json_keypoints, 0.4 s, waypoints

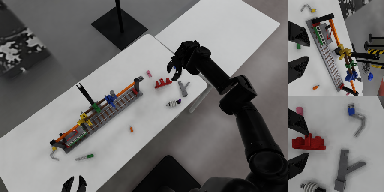R 520 -485 94, 9 24 -97, -92 39 1, 44. L 405 226 270, 67 -48 -56, -59 -81 0, 21. Camera 242 6 1053, 28 -27 -92, -69 -72 0
{"right": {"points": [509.1, -513.3, 210.4, 549.7, -497.1, 94.2, 491.0, -472.1, 94.7]}, "left": {"points": [324.5, 283.9, 337.0, 392.9, 209.0, 269.6, 417.0, 242.3, 269.7]}}

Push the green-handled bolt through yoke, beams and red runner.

{"right": {"points": [512.5, -504.4, 172.1, 554.3, -489.6, 56.0, 494.9, -464.3, 55.8]}, "left": {"points": [324.5, 283.6, 337.0, 392.7, 208.5, 269.6, 417.3, 242.4, 269.7]}}
